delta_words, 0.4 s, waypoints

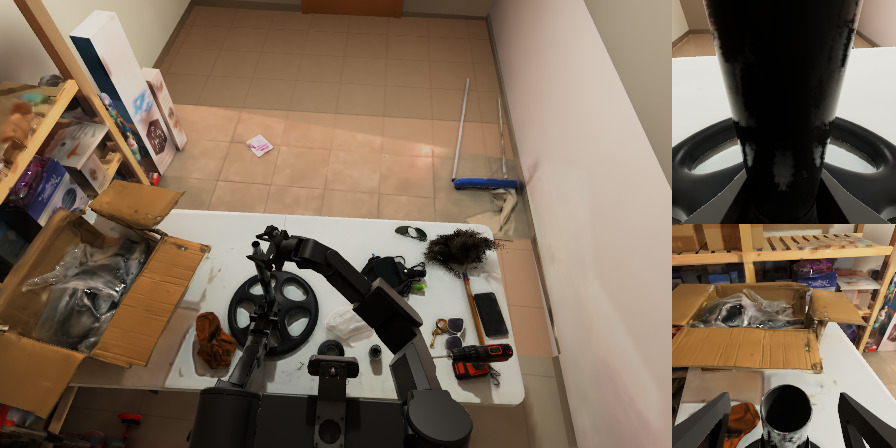R -217 997 588, -93 26 26, 27 -1 96, 66. L -218 1375 582, 14 25 96, 99 1 -15, 36. Camera 1474, 1 83 56, 100 -1 0

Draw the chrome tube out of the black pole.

R away 1 tipaway 0 close 44 L down 2 near 1 tipnear 1 close 36
